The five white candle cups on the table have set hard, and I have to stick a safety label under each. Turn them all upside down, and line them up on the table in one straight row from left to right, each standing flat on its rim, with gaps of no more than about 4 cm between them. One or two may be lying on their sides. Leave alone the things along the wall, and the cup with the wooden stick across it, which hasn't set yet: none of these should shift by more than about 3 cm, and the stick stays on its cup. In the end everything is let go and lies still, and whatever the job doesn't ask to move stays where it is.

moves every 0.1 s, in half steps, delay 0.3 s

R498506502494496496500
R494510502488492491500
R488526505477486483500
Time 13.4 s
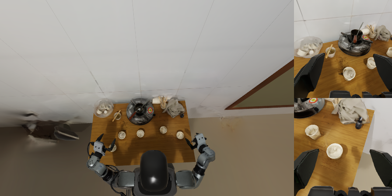C565 R575752292466560573592504539082e568739225 L439732287536527589593497463082e452743225

R480536509471482477500e543472518
R473550511467480474500e543470526
R467558513465480476500
R463562512465482478500
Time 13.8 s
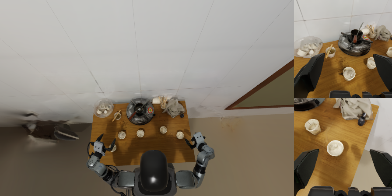C565 R573755293466568565589501545082e570737227 L439732287536527589593497463082e452743225

R471560511465482474500
R486544503477488481500
R490538504481490483500
R492532508483492483500
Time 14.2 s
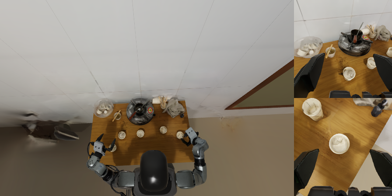C565 R567764296469584546583499556082e576733233 L439732287536527589593497463082e452743225

R491528512483492483500
R496526508485494485500
R498520506489494487500e503486528
R500514506490496490500e503486524
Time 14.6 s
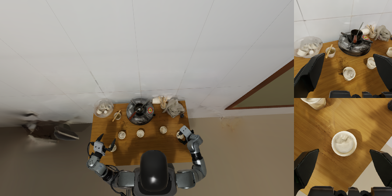C565 R563771297475592531577499564082e576731241 L439732287536527589593497463082e452743225

R496512506492496492500
R494512508492496494500
R496510510494496492500
R498508510494498494500
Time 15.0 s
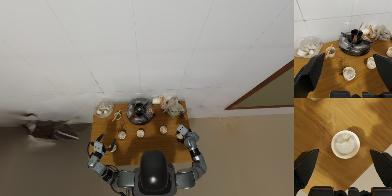C565 R562775297480595524575499566082e576730245 L439732287536527589593497463082e452743225

R502504508
R504498508
R504494508
R502494510
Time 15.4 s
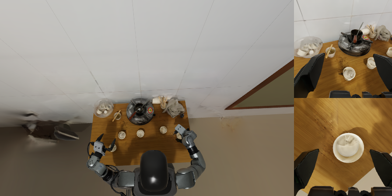C565 R561777297482597518573500568082e575730248 L439732287536527589593497463082e452743225

R504492510
R504492510
R504494508
R504496506
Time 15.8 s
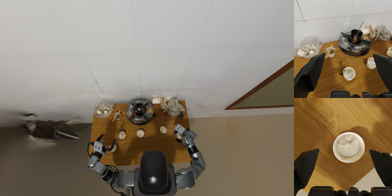C565 R561778297483597518573501568082e575730248 L439732287536527589593497463082e452743225

R502496504
R502498504
R500498502
hold
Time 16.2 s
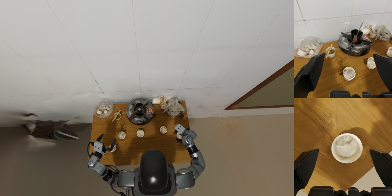C565 R561777298483597519573500568082e575730249 L439732287536527589593497463082e452743225

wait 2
R500516502 L506502500496504494500
R500530504 L512504501493506488500
R500544504 L526508503485512475500
R500548502 L538512504481518467500e476484497
R500542502 L552514506480522463500e478486497
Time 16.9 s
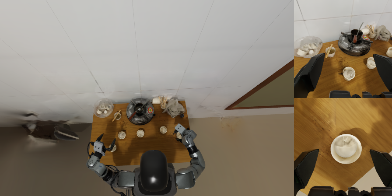C565 R561778298483597519573499568082e574730249 L439732287537527589593495463082e451743225

R500534500 L558518507478522463500
R498522500500498500500 L562518507478520463500
R494514500 L560518505480518465500
R494508498500498502460 L558518505480518465500
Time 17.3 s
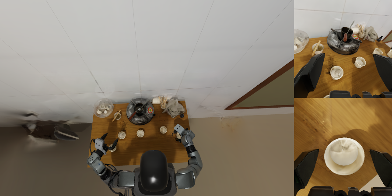C565 R562785299484597519574498568082e571732249 L445734288549529582587476456082e448741225

R494506496500500502460 L556518505480518465500e498498510
R494504496498500502460 L556518507479518467500e496498510
R494504496498500502474 L558514505481520467500
R494504494498500502474 L556514505481518467500
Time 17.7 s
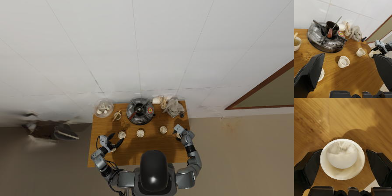C565 R562786300485597520573497568053e571733249 L456738290564526572573451452082e448741228

R494504496498498502474 L554514504481518467500
R494494496 L550514502481518469500
R494482496500498504490 L548514504481518471500
R488454497512496511490 L548512504483516471500
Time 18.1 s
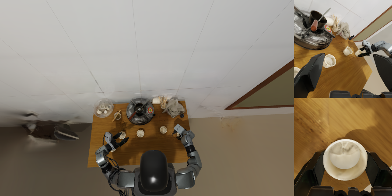C565 R562786300485597520573497568053e571733249 L464740291575521563559436451082e448742230

R484430501523494517490 L548510502483516471500
R468426505533492526490 L548510502485516471500
R454434506537492528490 L546508504485516473500e503500512
R444446505539490530490 L544508504485516473500e502500510
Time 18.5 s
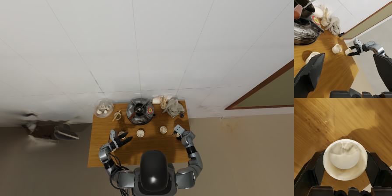C565 R561783298481596522572499569053e572733247 L472743292583514554543422454082e451743234

R442452507541490528490 L542504504487516473500
R442456507541490528490 L542504504489514473500
R442456505541490528490 L542504504489512475500
R442456503541490528490 L538504504489512475500
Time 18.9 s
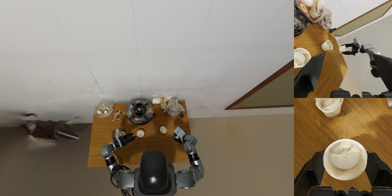C565 R553774297464586537569498572053e573735237 L479746292589507546527413460082e452743236

R442456501541490528490 L536502504491512478500
R440458501539488528490 L534502504491512478500
R440458499539488528490 L534502504491512480500e497496514
R438460497539488530490 L532502505491512482500e495494514
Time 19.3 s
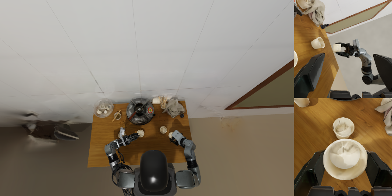C565 R542769297449568552567494574053e568739229 L486748293592498540513407465082e454744239

R438462493539490530490 L530500505493510480500
R436462493539488530490 L530498505493508482500
R434462491539488530490 L526498503495508482500
R434464489537486530490 L522494503497508484500
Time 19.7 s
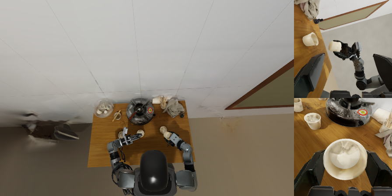C565 R533763296436546561564489576053e563741222 L491749293594491534501404471082e455743241

R433464487537488532490 L518496503497506488500
R433464485537488532490 L516498503496506490500
R435462485535488532490 L514498503498504492500
R454472488525490521490 L510496504500504494500
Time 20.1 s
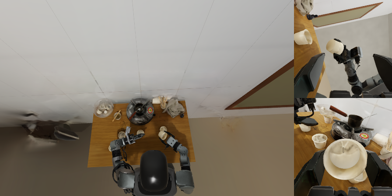C565 R523757296427521565562483576053e558742220 L495750294594484531492403476082e456743243

R460476488521492519490 L508494502e492494506
R462478490519492519490 L506494502500502496500e490494506
R460476490519492519490 L506490502500502494500
R466480488517494517490 L508492502498502492500
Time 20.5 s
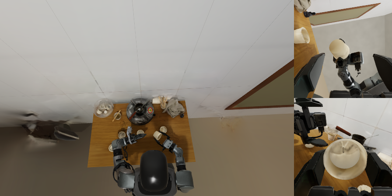C565 R515753294422500563561478576053e553743221 L496751294594482529488403478082e457743244

R472482489513494513490 L504494504
R474484491512496511490 L502490504
R476486491510496510490 L502490504
R476488491510496510490 L502490504
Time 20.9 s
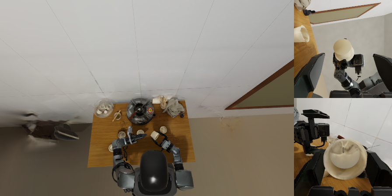C565 R510750294421487560561476575053e551744224 L497751294594481529487403480082e456743245

R478488491510494508490 L504490504
R478488491510494508490 L502492502
R482490491506496506490 L502494502
R486492491504498506490 L502496500
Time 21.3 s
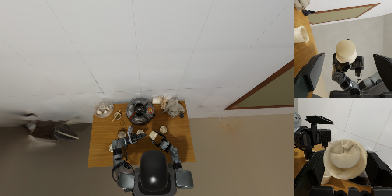C565 R508749293421480558561474575053e549744225 L497751294594480529486403479082e456743245

R490494494 L502496500
R490494492 L502496500
R490494494
R490494494
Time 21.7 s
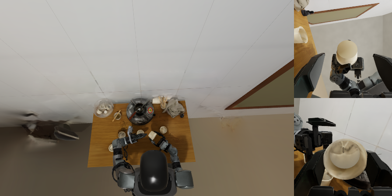C565 R506748293421477557562474574053e548745226 L498751294594480529485403479082e456743245

R492496496
R496496496
hold
hold
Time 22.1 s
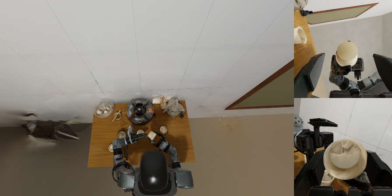C565 R505748293421476556561474575053e548745226 L498750294594479528485404479082e456743245

hold
hold
L518498497
L538494494
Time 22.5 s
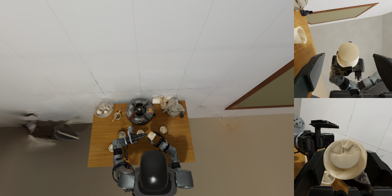C565 R505747292421475556561474575053e548745226 L498750294594479528485404479082e457743245

L552490490500502498500
L552492490
L542494490
L532498491
L518500493
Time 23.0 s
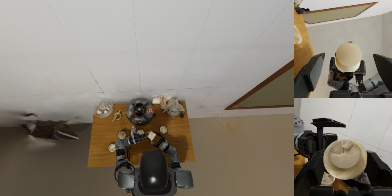C565 R505747292421475556561474575053e548745226 L506748293594478527484404478082e461745244

L512500497e494500494
L506502496498500500460e490498496
L504502496498502500460
L506504494496502498460
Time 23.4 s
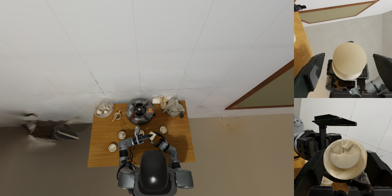C565 R505747292421475556561474575053e548745226 L510748292594479528484404478082e464746243

R500504502 L502500494498502498476
R502504502 L502498496498502498477
L502498494498502498477
R502502500500500500514 L502498496
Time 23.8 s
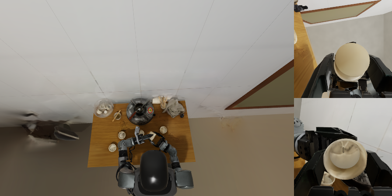C565 R505747292421475556561474575053e548745226 L510748293594480528486403478051e463746242

R502502500500500498513 L502498496
R510504494498500498527 L494500498
R517502489498500498518 L484506505502498504490
R535508482488502491511 L462514506509498516490
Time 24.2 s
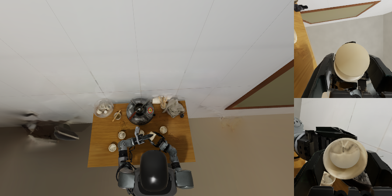C565 R505748292421476556561474575063e548745226 L511747292594478527483404480051e463746242

R549514480481506487500 L448522508519496529490
R550520494473510481500 L444530501524496539490
R544524510471512479500 L450530496528496539490
R537530524469512477500 L454536490528496541490
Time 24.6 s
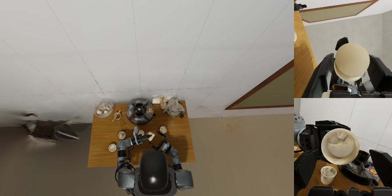C565 R510750289420484558561477576081e551744222 L505749292595483526489404476051e459745242

R533536528467512476500 L456536490530494541490
R531536531467512476500 L458536490530494543490
R529536531469512477500 L456534490530494543490
R529536531471512477500 L454534492530496543490
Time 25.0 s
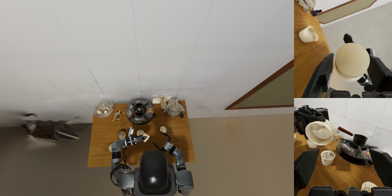C565 R516754291423502564563482576081e554742218 L498753290596497526508407463051e453743239

R529536529469512477500 L454536492530496543490
R529534529471512479500 L452536492532494545490
R529534527471510479500 L452534492532494545490
R527534525473510479500 L450534494532494545490
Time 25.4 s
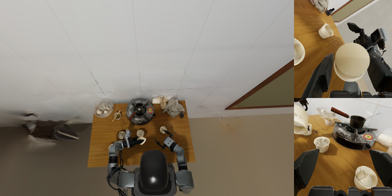C565 R520761297430527566566489575081e556743221 L490760287594517529531420449051e448741232

R529532525473510479500 L446532498534494546490
R525530523475510481500 L446534496534494546490
R525530521475508481500 L444532497534494548490
R523530519475508483500 L444532497532494547490
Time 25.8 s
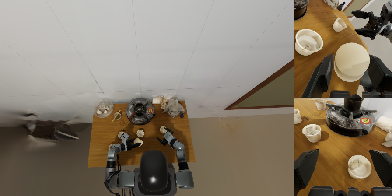C565 R523766302437543564569493572081e557743226 L485765284589531534546435439051e445739226

R523530517475508483500 L442530497532494547490
R521526515481508485500 L446532496534494548490
R519522513483506485500 L448534496534494548490
R516516511488506489500 L460534500530496543490
